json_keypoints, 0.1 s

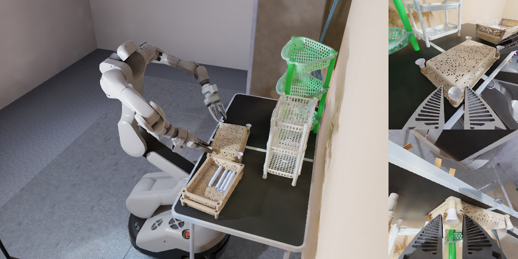R 425 36 54, 63 50 -59, -62 79 0, 46. L 406 337 69, 60 -54 -59, -68 -74 -2, 45. Camera 886 -1462 1253, -28 77 -56, 94 34 0
{"right": {"points": [349.1, -24.1, 125.3, 445.6, 9.4, 54.2, 404.6, 61.7, 54.3]}, "left": {"points": [334.4, 401.0, 139.9, 384.3, 312.5, 68.2, 428.6, 360.7, 69.3]}}

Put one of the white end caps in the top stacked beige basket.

{"right": {"points": [350.0, -24.3, 128.7, 447.2, 8.8, 58.0, 405.9, 61.8, 58.1]}, "left": {"points": [332.6, 400.6, 142.6, 381.8, 310.8, 71.7, 427.1, 360.5, 72.0]}}
